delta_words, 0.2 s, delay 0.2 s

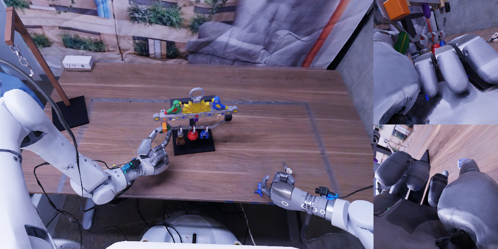R 305 804 343, 1 39 92, 100 1 -1, 28, tips -50 -146 239, -46 -179 238, -19 -135 143, 4 -133 146, 21 -137 140. L -76 708 480, 56 -64 53, 72 69 7, 21, tips -78 151 215, -80 184 217, -35 141 113, -14 141 110, 7 145 107. Camera 881, 0 81 58, 100 0 0

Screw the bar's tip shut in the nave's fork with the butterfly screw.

R right 48 down 20 near 11 tipaway 2 cw 1 tipright 1 open 2t500500500i500500500m500500500r500500500 L right 0 tipaway 0 close 21t500500500i500501500r500500500l500500500
